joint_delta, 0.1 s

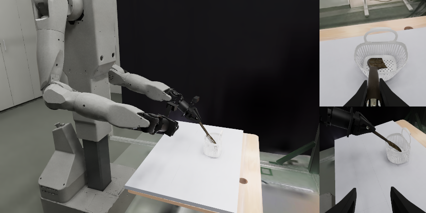R joints -7 -19 5 76 0 -9 73, 566 -166 246, 22 89 -40, 93 -32 -18, 44. L joints 1 2 -12 -79 2 24 -2, 641 111 175, 82 -12 -55, -16 -99 -2, 16. Torso joints -205. Base. Camera 844 -1145 715, -31 89 -34, 94 33 0

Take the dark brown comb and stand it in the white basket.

R500500500500500500500501 L510506480517525492491484 B500500500
